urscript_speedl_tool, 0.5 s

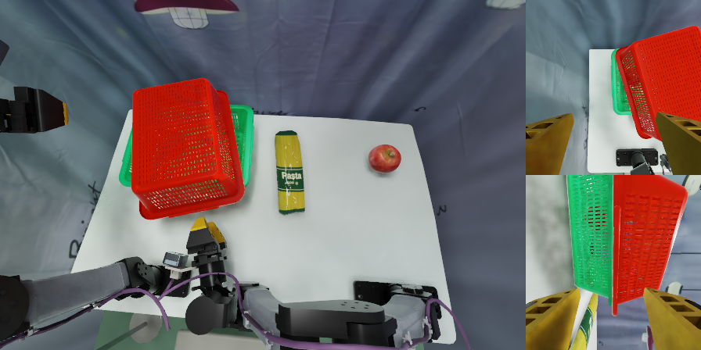R -154 510 57, -23 0 97, -2 -100 0, 69. L -397 283 218, 4 88 48, 100 0 -7, 92. Camera 612, -3 94 34, 100 3 0

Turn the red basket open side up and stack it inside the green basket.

speedl(in_tool([0.022, 0.013, 0.064, 0.01, 0.01, 0.01]), a=5) # right
rq_move(123) # right
speedl(in_tool([0.001, 0.000, -0.001, 0.00, 0.01, 0.00]), a=5) # left
rq_move(0) # left
